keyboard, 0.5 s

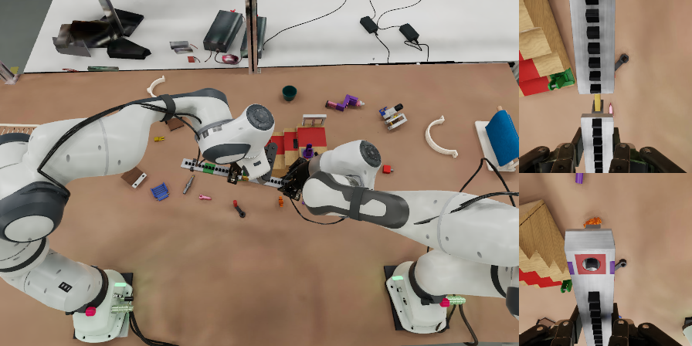R 66 967 438, -53 84 14, -21 3 -98, 33. L -95 959 475, -26 96 6, -22 0 -98, 33. Camera 1206, -1 90 44, 100 1 0

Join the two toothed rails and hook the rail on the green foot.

R> a9 r3 w1 x33 L> d7 s1 k1 l1 x33
